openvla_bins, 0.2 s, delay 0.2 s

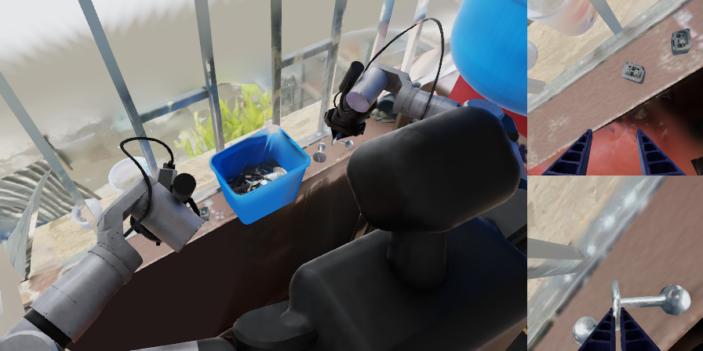R 233 -124 1183, -11 29 95, 94 33 1, 7. L -231 117 843, -24 17 96, 97 12 22, 41. Camera 884, 0 -63 -78

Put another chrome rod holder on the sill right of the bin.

128 128 128 128 128 128 68 147 113 130 126 131 119 98
